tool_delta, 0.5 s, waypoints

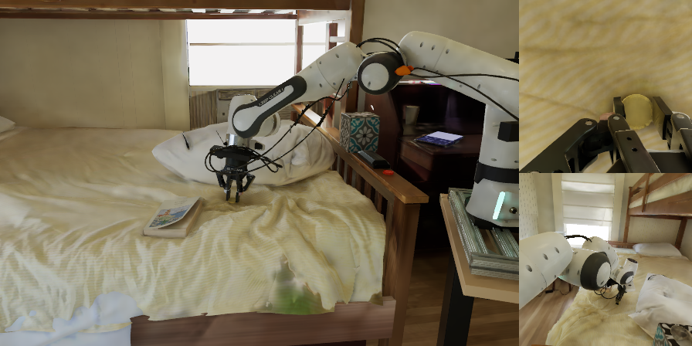R -88 529 1351, -10 98 -15, -95 -5 32, 30. Camera 590, 0 31 95, 100 -1 0

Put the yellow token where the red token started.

R510485438500500500470
